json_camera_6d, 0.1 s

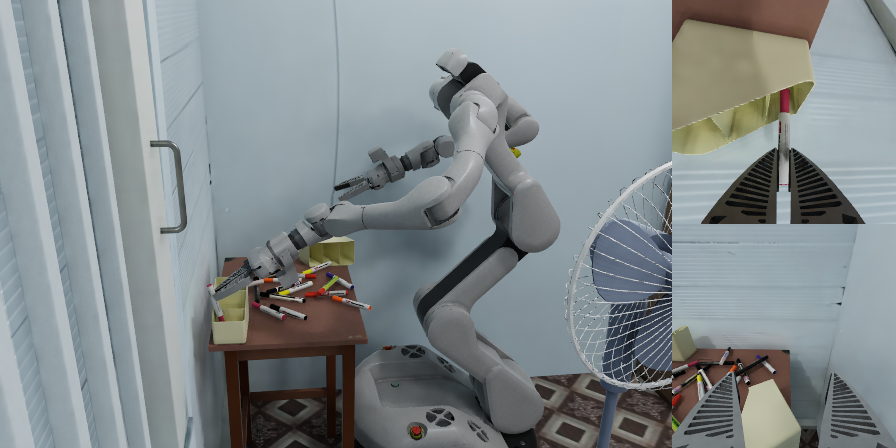R 11 -107 2143, -91 41 4, -12 -34 93, 119. L -311 184 1623, -83 56 -5, 26 30 -92, 14. Camera 870, 0 -94 -34
{"right": {"position": [0.011, -0.107, 2.143], "rotation": [-0.398, -0.844, -0.358, -0.118, -0.340, 0.933], "gripper": 0.119}, "left": {"position": [-0.311, 0.184, 1.623], "rotation": [0.499, 0.771, 0.395, 0.258, 0.303, -0.917], "gripper": 0.014}}

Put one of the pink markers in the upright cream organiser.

{"right": {"position": [0.011, -0.107, 2.143], "rotation": [-0.398, -0.844, -0.358, -0.118, -0.340, 0.933], "gripper": 0.119}, "left": {"position": [-0.305, 0.205, 1.632], "rotation": [0.503, 0.767, 0.398, 0.260, 0.305, -0.916], "gripper": 0.000}}
